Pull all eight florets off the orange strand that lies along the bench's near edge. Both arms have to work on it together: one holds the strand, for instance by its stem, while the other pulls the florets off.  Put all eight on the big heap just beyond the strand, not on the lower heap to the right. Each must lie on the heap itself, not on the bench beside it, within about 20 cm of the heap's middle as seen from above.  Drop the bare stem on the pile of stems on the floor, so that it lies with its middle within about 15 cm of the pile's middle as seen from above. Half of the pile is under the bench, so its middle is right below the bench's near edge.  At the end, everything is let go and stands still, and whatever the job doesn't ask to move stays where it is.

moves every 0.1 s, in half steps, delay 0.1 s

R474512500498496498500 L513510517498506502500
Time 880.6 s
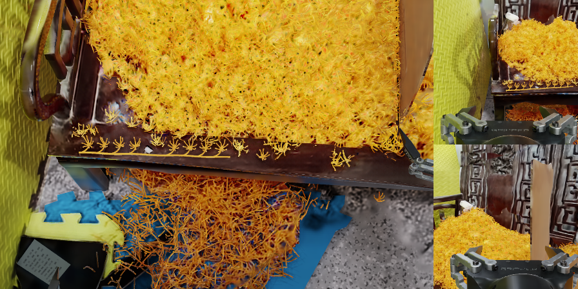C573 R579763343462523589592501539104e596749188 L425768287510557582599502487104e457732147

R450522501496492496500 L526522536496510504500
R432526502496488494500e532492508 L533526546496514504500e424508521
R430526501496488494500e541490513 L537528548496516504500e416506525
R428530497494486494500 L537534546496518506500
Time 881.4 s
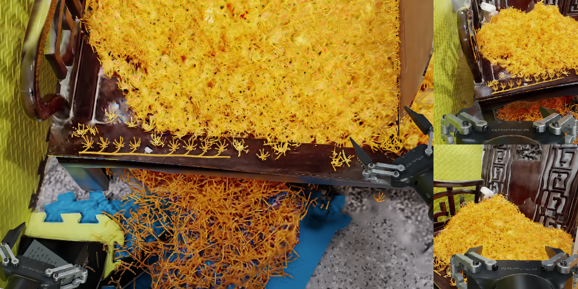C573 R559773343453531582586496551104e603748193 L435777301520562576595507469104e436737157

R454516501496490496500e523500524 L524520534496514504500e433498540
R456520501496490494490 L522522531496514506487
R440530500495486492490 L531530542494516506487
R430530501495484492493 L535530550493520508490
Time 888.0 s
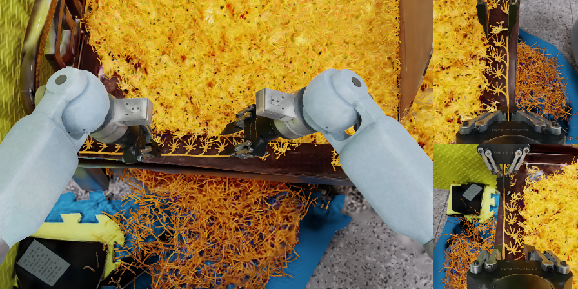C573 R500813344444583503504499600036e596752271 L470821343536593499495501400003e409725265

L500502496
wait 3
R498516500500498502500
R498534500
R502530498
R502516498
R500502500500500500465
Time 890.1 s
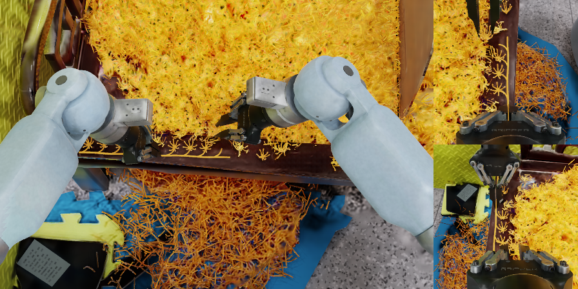C573 R497807349446584507503494600019e592751276 L470821343536593499495501400003e409725265

R475474548509500491490
R466462558510500493490
R477474541506500494490
R479480541506500494490
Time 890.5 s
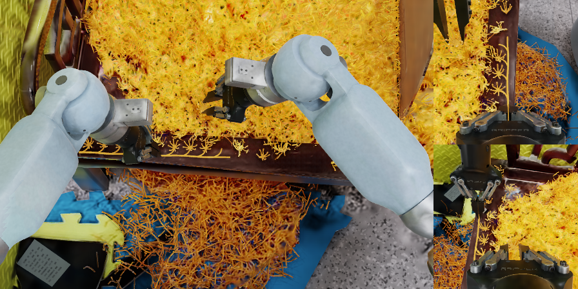C573 R492801358450586512503488599019e586747284 L470821343536593499495501400003e409725265

R473478550508500493490
R464470558510500493490
R477480541508500495490
R479484543508500493490
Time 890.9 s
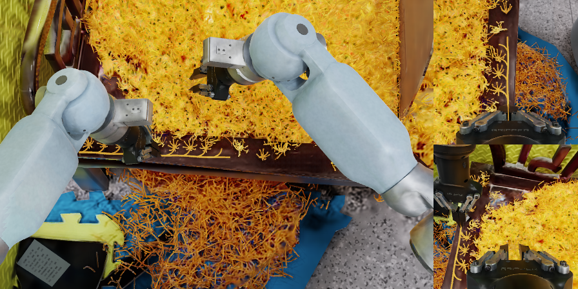C573 R486796368454587517501481598019e579743291 L470821343536593499495501400003e409725265

R475484552511502491490
R466476554511500491490
R470482556511500489490
R470482562515500489490
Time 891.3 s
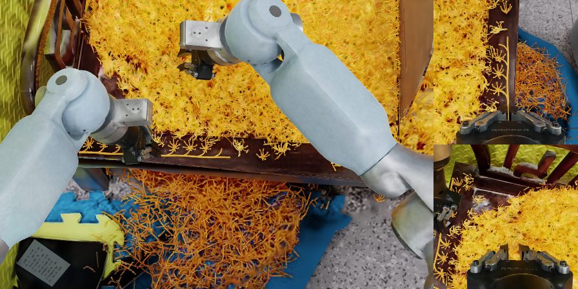C573 R480792378459588524500474597019e572738297 L470821343536593499495501400003e409725265

R479488539510500493490
R484492535511502491490
R481492545513502487490
R477500543511500491490
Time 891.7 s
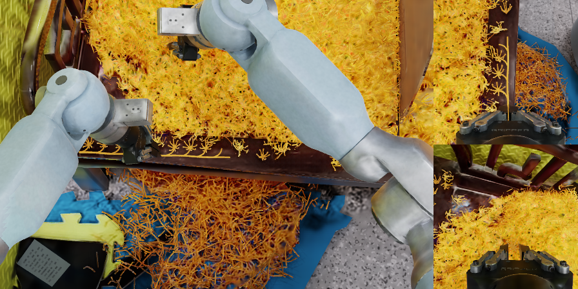C573 R475790387465588532499465594019e564733301 L470821343536593499495501400003e409725265

R491516540508500495490
R506534526
R509534515
R507524508
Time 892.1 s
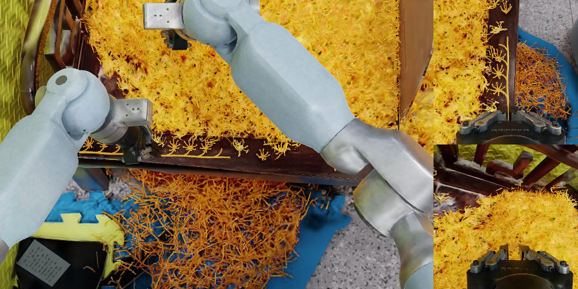C573 R473793394468587537497461592019e558730303 L470821343536593499495501400003e409725265

R504514504e503490508
R500502500500500500514e507488508
R506496502500500496511
R497472492500500498508
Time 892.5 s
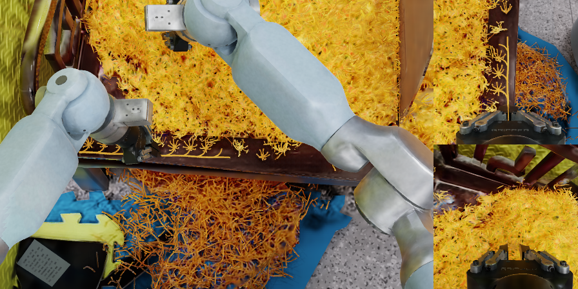C573 R473795394468588536497461592023e559729304 L470821343536593499495501400003e409725265

R485448481
R487460489
R494484500
R504500500
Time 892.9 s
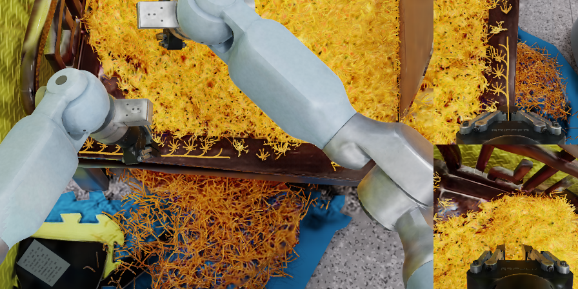C573 R471789392468588536497461592028e560728304 L470821343536593499495501400003e409725265

R504502500
R504502502
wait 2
R512512475494500506505
R523522447485500511505
R521518459487502509500
R513512461492500507500
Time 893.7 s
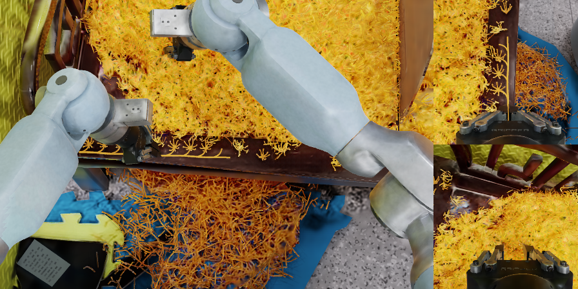C573 R475792386466589531499467594032e565732302 L470821343536593499495501400003e409725265

R513516447489500509500
R526528438487500511500
R515516459493500508500
R515512459493500508500
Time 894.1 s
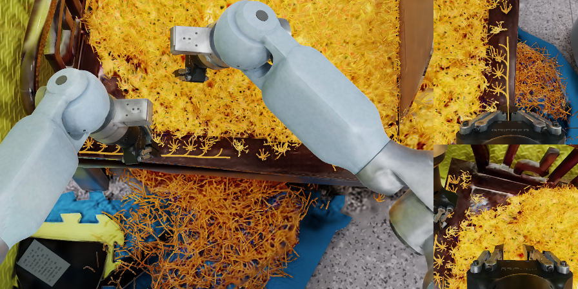C573 R479797376461589524501474597033e573738297 L470821343536593499495501400003e409725265

R517514447489500509500
R528526440487500509500
R515514461493500508500
R513514459492500507500
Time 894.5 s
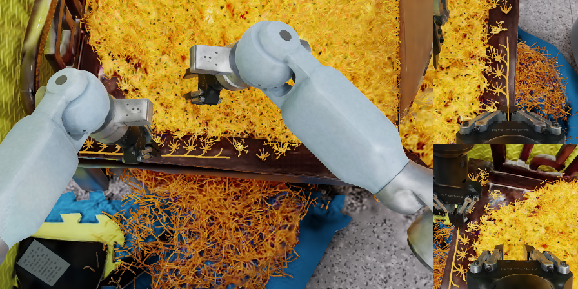C573 R484801366456588518502481598033e580743291 L470821343536593499495501400003e409725265

R517518447487500511500
R523522447487500509500
R523522447487500511500
R520518443485500515500e523528451
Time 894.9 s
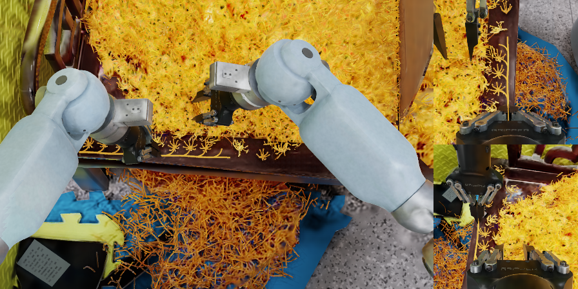C573 R488805356450586511503489599033e586747284 L470821343536593499495501400003e409725265

R518516463489500509500e512522465
R512514469492500507500
R514516463492500507500
R516534469494500504500
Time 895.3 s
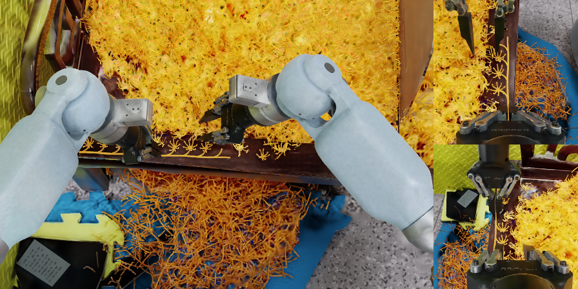C573 R491809347444583504503497600033e589751277 L470821343536593499495501400003e409725265

R507540482
R500536494
R498534496
R498522500
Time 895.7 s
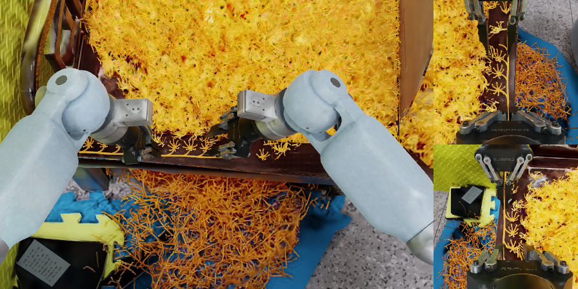C573 R493816344444583503503499600033e590753273 L470821343536593499495501400003e409725265

R498512500
R496500500500500502467
R496492500500500502467
R498466502500502502479
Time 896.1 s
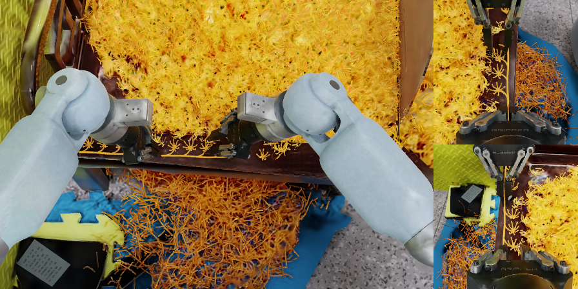C573 R493818344444583502503499600020e590753273 L470821343536593499495501400003e409725265

R498438502500500500483
R496452504502500500483
R495478508502500502483e494502500
hold
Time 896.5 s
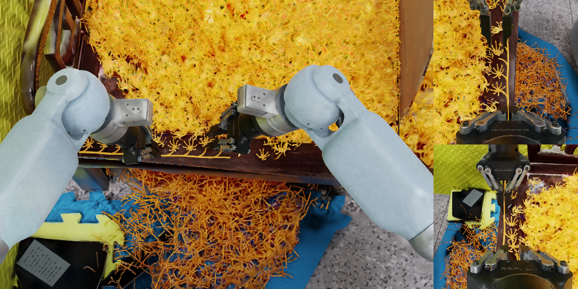C573 R493810344444583502503499600019e591752274 L470821343536593499495501400003e409725265

R496498500
hold
R496498500
hold
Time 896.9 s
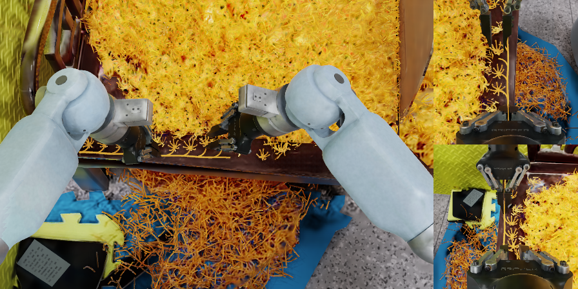C573 R493811344443582502504500600019e590753273 L470821343536593499495501400003e409725265

hold
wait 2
R492482526508500495490
R485466551515500489490
R473446576519498489490
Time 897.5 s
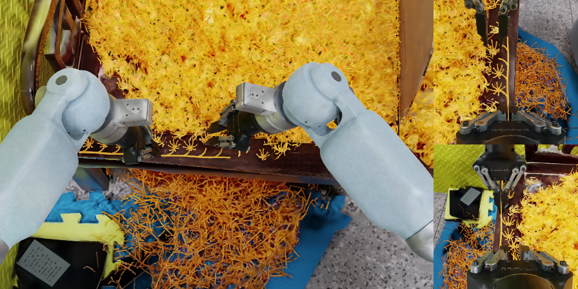C573 R492809347446584505504496600019e589752276 L470821343536593499495501400003e409725265

R470440588517500487490
R477450581515500489490
R480460567513500491490
R486472563511500491490
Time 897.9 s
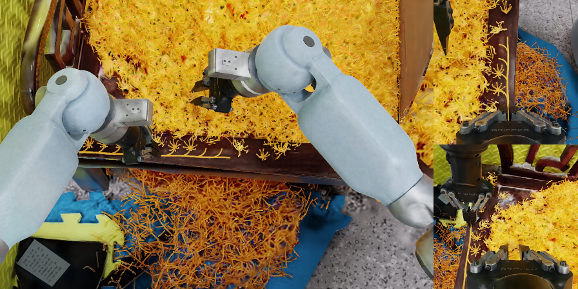C573 R487798363452586515503484599019e582745287 L470821343536593499495501400003e409725265

R490480537506500494490
R489482539507500492490
R487482553511500491490
R483476553510500493490
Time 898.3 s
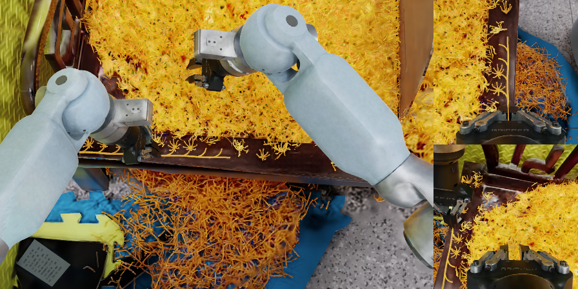C573 R484794373457588520502478598019e577740294 L470821343536593499495501400003e409725265

R489482553513500491490
R486482561515500487490
R484480559517500487490
R486484555517500487490
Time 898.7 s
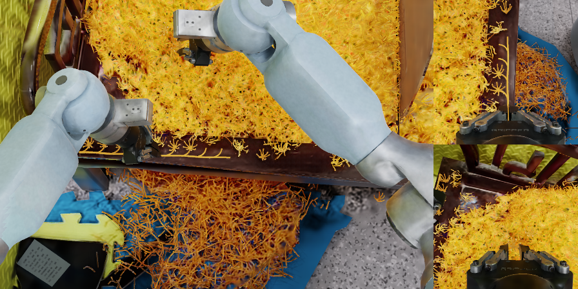C573 R480789384463588529500468595019e570735300 L470821343536593499495501400003e409725265

R495504544511500489490
R498516536508500493490
R508530525
R511534513
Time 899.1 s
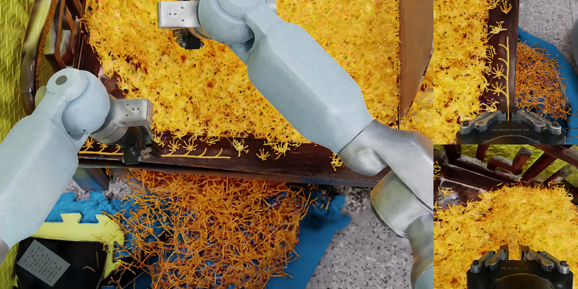C573 R479790393468587537497460592019e564731302 L470821343536593499495501400003e409725265

R508524507
R504514502
R500502500498500500514
R500496498498502500511
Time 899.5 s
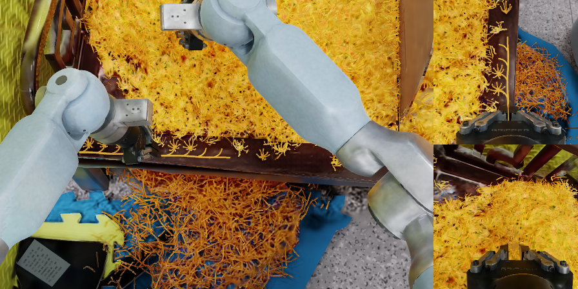C573 R480794394469588537497461592019e564732302 L470821343536593499495501400003e409725265

R493470492500502500508
R483448481e515486511
R487460489e513488511
R498484500
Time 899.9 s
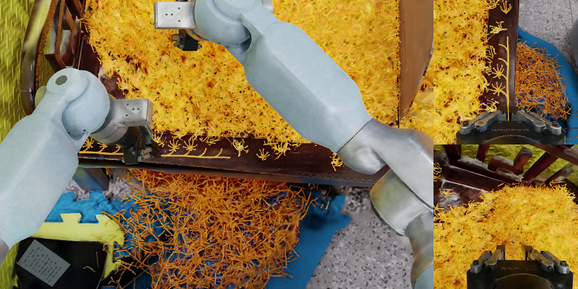C573 R477788391469588536498461592028e564730303 L470821343536593499495501400003e409725265

R506502500
R506502502
R506502502
hold
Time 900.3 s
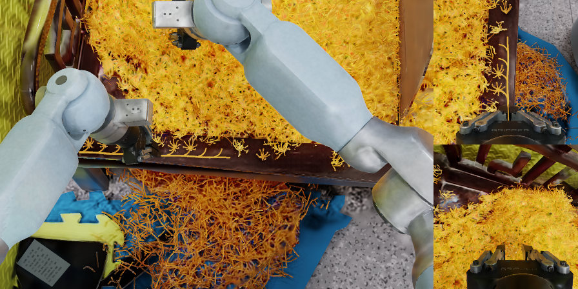C573 R477787391469588536498461592028e565730304 L470821343536593499495501400003e409725265

hold
hold
hold
R504512472492500505505
R507526446485500513505
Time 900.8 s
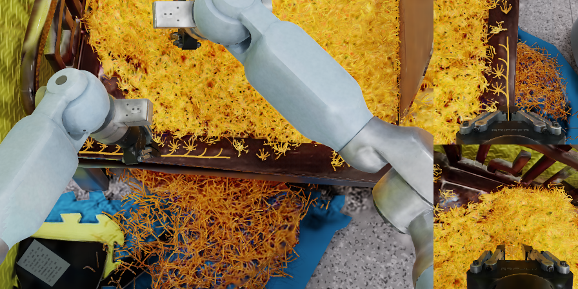C573 R478788391468588536498462592029e566730303 L470821343536593499495501400003e409725265

R507520460489500509500
R505518458492500507500
R501518446489498509500
R510534433487500509500
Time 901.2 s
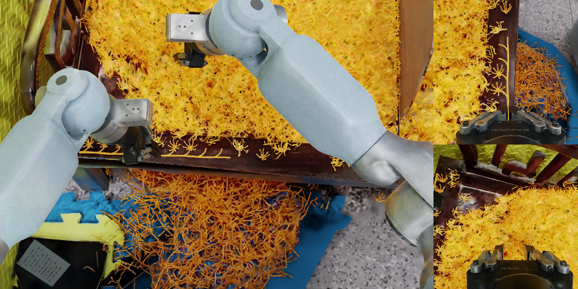C573 R479792381463588528500470595033e571735299 L470821343536593499495501400003e409725265

R505518460493500508500
R501516458492500507500
R503518446489500509500
R508530434487500511500
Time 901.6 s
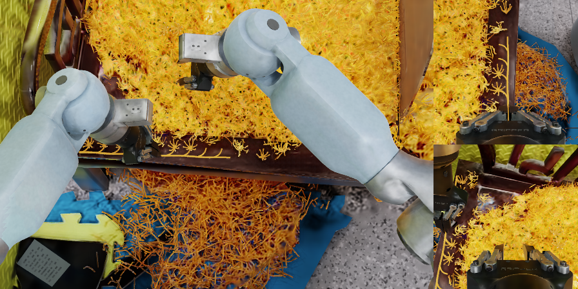C573 R481797371458588522502476597033e576741294 L470821343536593499495501400003e409725265

R508530432487500511500
R508528434485500513500
R505520448487500511500
R507522450487500511500
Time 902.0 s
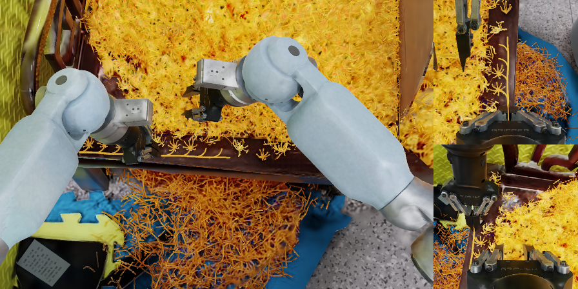C573 R483804358452587513503487599033e581747285 L470821343536593499495501400003e409725265

R504524442483498513500e511528457
R510530445483500511500e509528456
R505528454487502511500
R500532470493500508500
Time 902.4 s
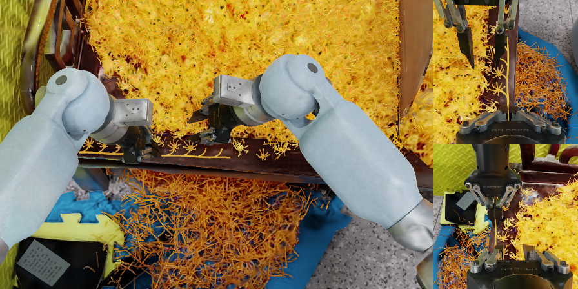C573 R485809347445583504504498600033e584752278 L470821343536593499495501400003e409725265

R503540486
R500536494
R498532496
R496520498
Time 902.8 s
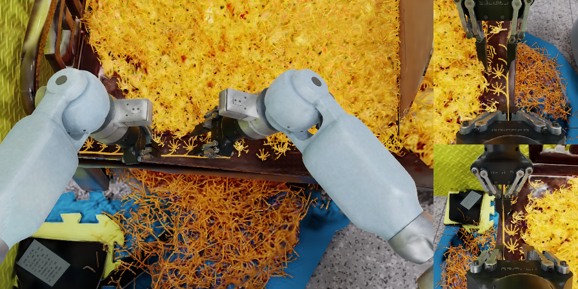C573 R486816344444582502504499600033e584754274 L470821343536593499495501400003e409725265

R498514498
R500506498500500500467
R502500498500500500467
R502470500500502500479
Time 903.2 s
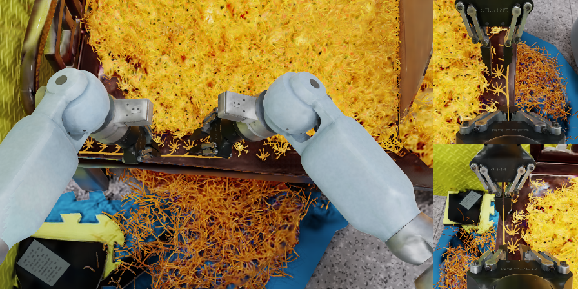C573 R485817344443582503503499600020e584754274 L470821343536593499495501400003e409725265

R502442500500502500483
R498454502502500500483
R496480506502498502483
hold
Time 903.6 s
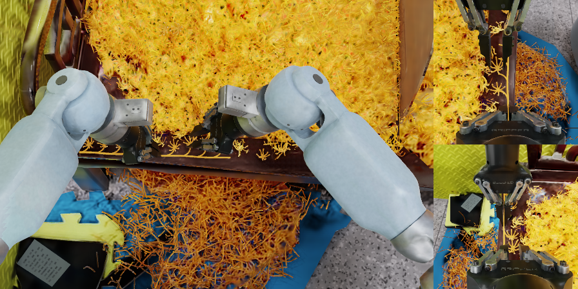C573 R485810344443582503504499600019e585753275 L470821343536593499495501400003e409725265

hold
hold
hold
R494478528508500495490
R491460554517500487490
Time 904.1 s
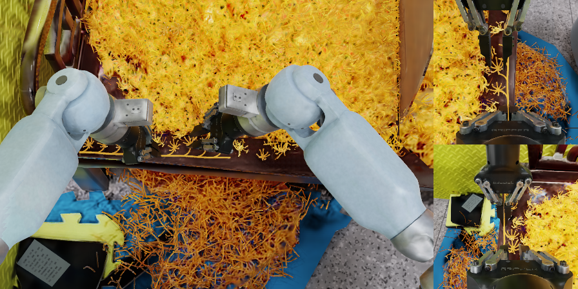C573 R486810345444583503504499600019e584752276 L470821343536593499495501400003e409725265

R479442577521500487490
R474436587519498487490
R481448581517500487490
R483460571515500489490
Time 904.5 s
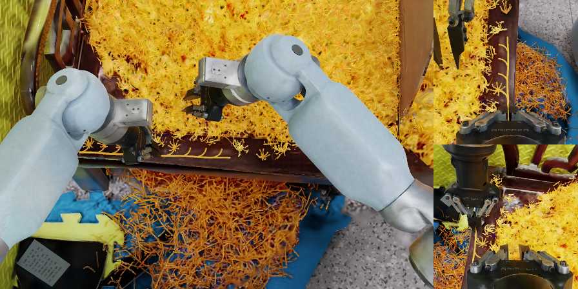C573 R483799361452587515503485599019e580747286 L470821343536593499495501400003e409725265

R487474551513500491490
R488476555515500489490
R488478561517500487490
R489484539510500493490
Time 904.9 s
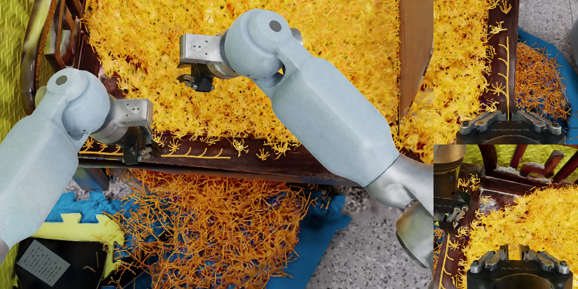C573 R480794373459588524502474597019e574741294 L470821343536593499495501400003e409725265

R492488536511500491490
R491490546515500487490
R489496545517500489490
R498516538513500491490
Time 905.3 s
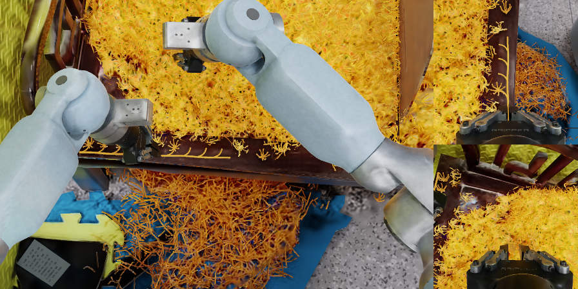C573 R479791383466588533500464593019e570736298 L470821343536593499495501400003e409725265

R505532520504500494490
R503532512
R504524506
R502516500
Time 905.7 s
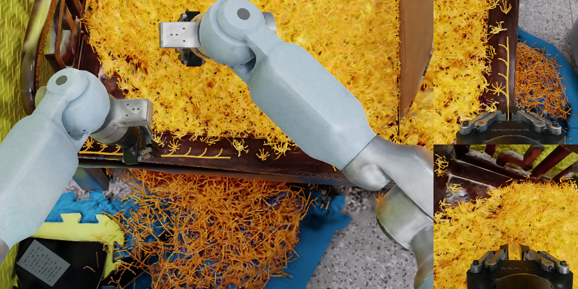C573 R479796387469587537498461592019e567736299 L470821343536593499495501400003e409725265

R498502498500498500514
R494496496500498500511
R487472487500500500508
R481450479
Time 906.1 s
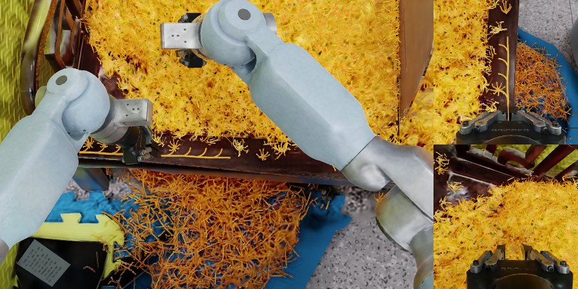C573 R479796387469588536498461592028e567736299 L470821343536593499495501400003e409725265

R483460487
R494486496
hold
hold
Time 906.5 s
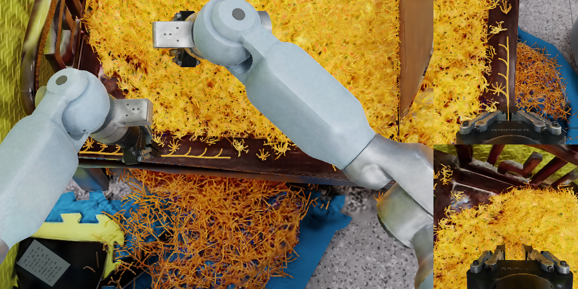C573 R477790385468587537498461592028e567735299 L470821343536593499495501400003e409725265

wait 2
R500514472492500505505
R499528446483500513505
R503522458487500509500
R501520458490500507500
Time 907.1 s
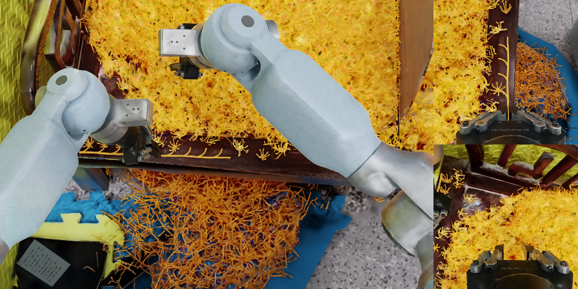C573 R478794378465588531500467594032e570738297 L470821343536593499495501400003e409725265

R496522446487500511500
R502534434485500511500
R503522458492500507500
R499518458491500509500
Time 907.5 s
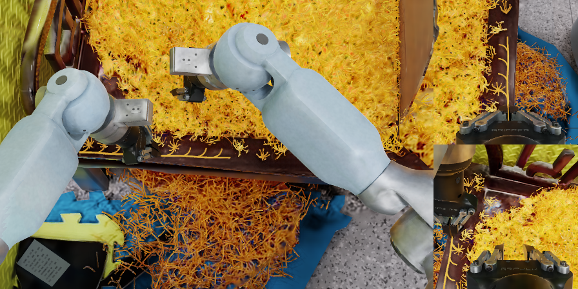C573 R478799368459588523501475597033e574743291 L470821343536593499495501400003e409725265

R497522446487500511500
R502528444485500511500
R500526444483500513500e507530458
R502528442481500515500e507530456
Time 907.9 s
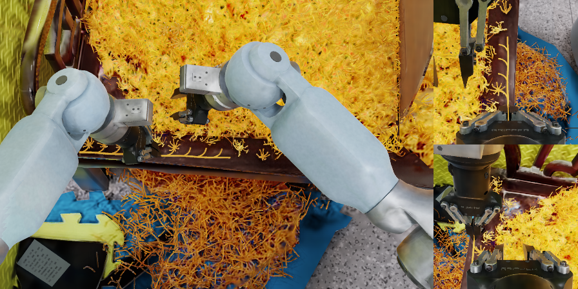C573 R478804357453587515503485599033e576748285 L470821343536593499495501400003e409725265

R499520460487500511500
R498518466487500509500
R498522462483500513500
R504538468489502509500
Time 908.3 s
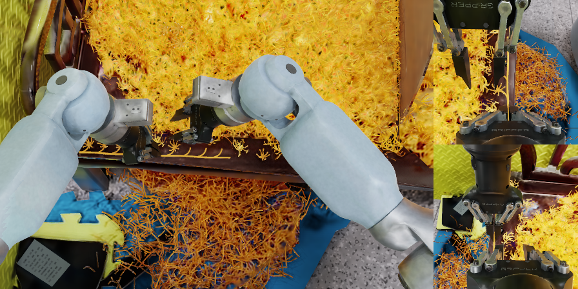C573 R477808348445583505503496600033e577752279 L470821343536593499495501400003e409725265

R507546484
R503542492
R498536498
R496522500e502496506
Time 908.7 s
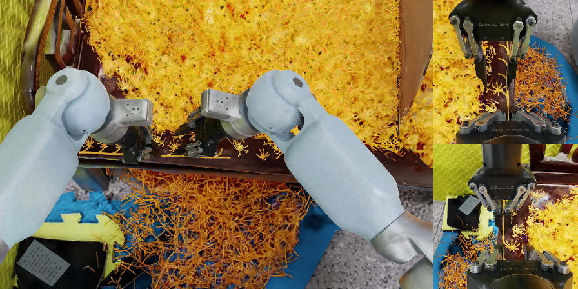C573 R478816344443582503504499600033e578755275 L470821343536593499495501400003e409725265

R498512500e505494510
R504502502500500498467
R502494502500500498467
R500466502500500500479
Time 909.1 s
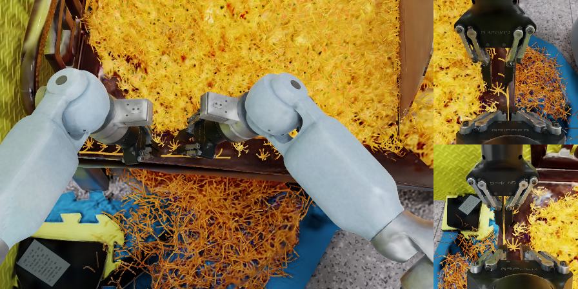C573 R478818344443582503504500600020e579754276 L470821343536593499495501400003e409725265

R500440502500500500482
R498454506502500502482
R496480506502498502482
hold
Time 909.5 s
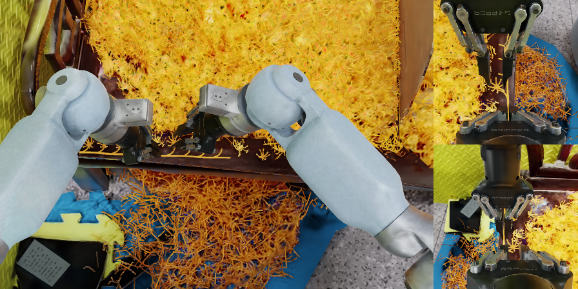C573 R478810344443582503504500600019e580753277 L470821343536593499495501400003e409725265

hold
hold
R500478528510500493490
R500458556519500485490
R493436582523500485490
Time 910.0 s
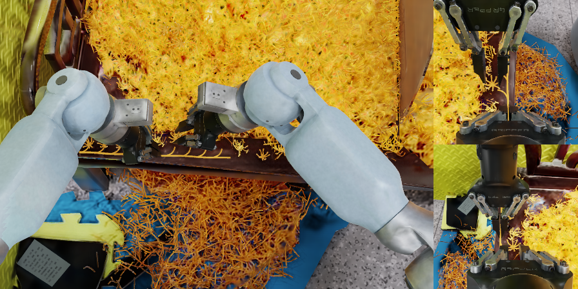C573 R479809348447584506504495600019e579751280 L470821343536593499495501400003e409725265

R490432592523500485490
R493446582523500485490
R493462572521500485490
R495480542513500489490
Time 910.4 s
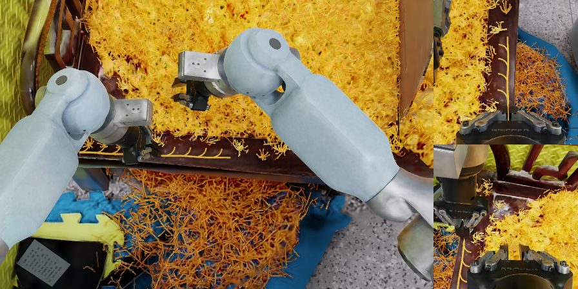C573 R478797365456588521503478598019e576744290 L470821343536593499495501400003e409725265

R495482542515500489490
R499484552519500485490
R497496550519498485490
R501512542519498485490e472500502
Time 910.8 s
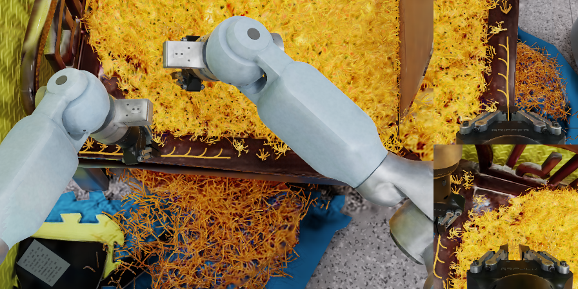C573 R478794375465588531500466594019e572740295 L470821343536593499495501400003e409725265

R506530524509500491490e479510491
R499534508
R505524508
R502512502
